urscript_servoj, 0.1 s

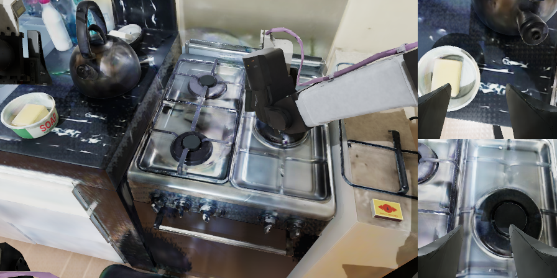R joints 35 112 62 18 38 18, 452 -112 65, 89 -13 -43, -11 -99 6, 55. L joints 17 89 67 -21 14 13, 407 403 152, 74 -2 -67, -3 -100 0, 65. Camera -80 8 548, 64 3 -77, 3 -100 -1
servoj([0.6104, 1.9583, 1.0787, 0.3071, 0.6665, 0.3118]) # right
rq_move(93) # right
servoj([0.3053, 1.5573, 1.1648, -0.3656, 0.2456, 0.2258]) # left
rq_move(65) # left

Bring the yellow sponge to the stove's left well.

servoj([0.7208, 2.1300, 1.4072, 0.1652, 0.8169, 0.4200]) # right
rq_move(77) # right
servoj([0.4319, 1.8446, 1.5169, -0.6617, 0.3365, 0.4695]) # left
rq_move(64) # left
